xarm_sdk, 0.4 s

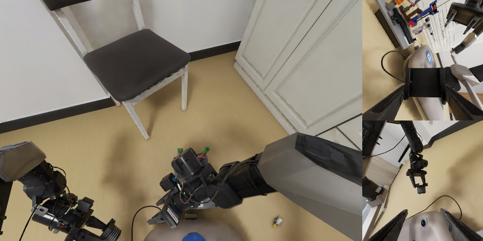R 205 115 349, -34 77 -55, 65 -23 -72, 57. L 141 294 261, -37 -85 -37, -32 -26 91, 58. Camera 230 40 823, 51 0 -86, -1 -100 0
right.set_servo_cartesian([204.7, 114.9, 349.4, -127.1, -25.0, 41.4])
right.set_gripper_position(511)
left.set_servo_cartesian([141.0, 293.6, 261.1, 112.1, -10.1, -27.3])
left.set_gripper_position(515)

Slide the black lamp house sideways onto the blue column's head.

right.set_servo_cartesian([202.0, 123.0, 338.3, -116.6, -21.6, 32.6])
right.set_gripper_position(515)
left.set_servo_cartesian([156.5, 250.4, 310.5, 101.6, -9.8, -25.9])
left.set_gripper_position(383)
